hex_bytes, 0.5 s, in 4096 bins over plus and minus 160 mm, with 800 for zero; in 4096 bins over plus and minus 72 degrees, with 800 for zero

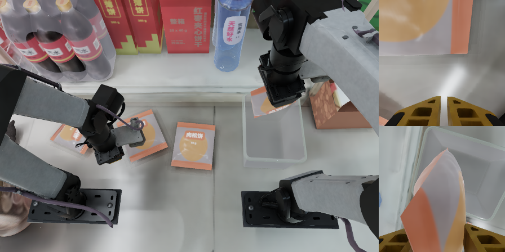R 173 496 319, 15 97 17, 24 13 -96, 31. L -238 715 253, 0 100 -1, 40 -1 -91, 4. Camera 783, -3 90 43, 100 3 0

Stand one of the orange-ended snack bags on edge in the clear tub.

96883C8EB7DD7A1930B20800800800800800800F60
